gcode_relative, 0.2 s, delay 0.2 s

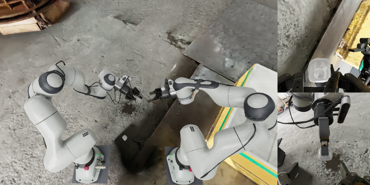R 412 -94 244, 0 87 -48, 91 -20 -37, 88. L 422 -21 195, -34 -79 -51, 16 -58 80, 46. Camera -121 -23 1302, 48 0 -88, 1 -100 0

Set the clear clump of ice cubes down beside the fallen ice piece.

T1 G91 G1 X0.3 Y0.1 Z-0.2
T2 G91 G1 X-0.2 Y-0.5 Z0.8 A-0.1 B0.0 C0.1 S7.2
